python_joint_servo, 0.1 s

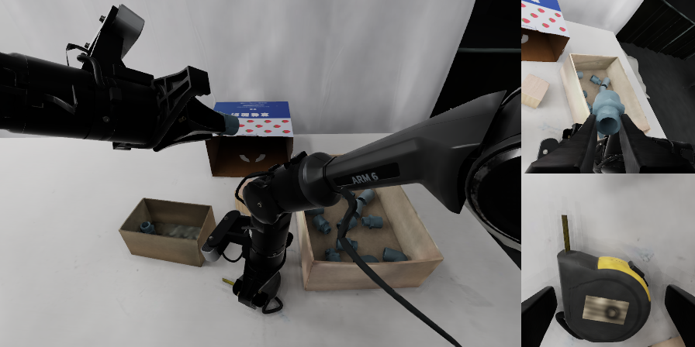R joints 45 111 -64 5 43 -21, 228 -25 22, 3 7 -100, 92 -40 0, 95. L joints -34 64 -57 -13 27 -28, 254 40 324, 59 -65 -49, -34 -74 58, 19. Camera -33 -29 482, 77 1 -63, 1 -100 -1
right.servo_j([0.789, 1.944, -1.111, 0.079, 0.745, -0.360])
right.gripper.move(0.095)
left.servo_j([-0.595, 1.109, -1.001, -0.229, 0.467, -0.482])
left.gripper.move(0.019)

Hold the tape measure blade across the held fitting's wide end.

right.servo_j([0.789, 1.944, -1.110, 0.079, 0.744, -0.360])
right.gripper.move(0.096)
left.gripper.move(0.000)
